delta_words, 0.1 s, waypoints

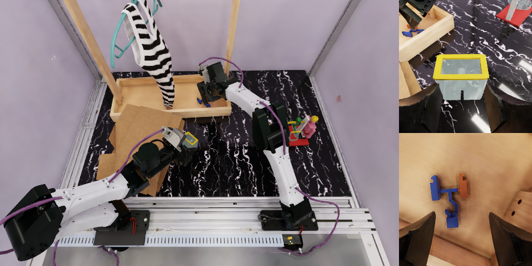R 32 799 668, -32 75 58, 87 -1 50, 71. L -49 695 364, 70 16 69, 70 0 -71, 54. Camera 853, -1 86 51, 100 2 0

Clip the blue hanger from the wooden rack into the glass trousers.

R left 11 up 5 away 6 tipaway 2 tipleft 2 open 1 L right 0 tipleft 1 close 40
